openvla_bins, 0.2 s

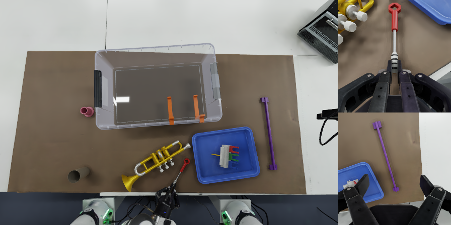R 603 26 596, -1 13 99, 98 20 -1, 89. L 20 386 826, 36 -52 78, 86 51 -5, 12. Camera 891, 1 -13 -99

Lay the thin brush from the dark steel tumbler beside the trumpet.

128 128 128 128 128 128 255 128 127 128 130 128 127 9
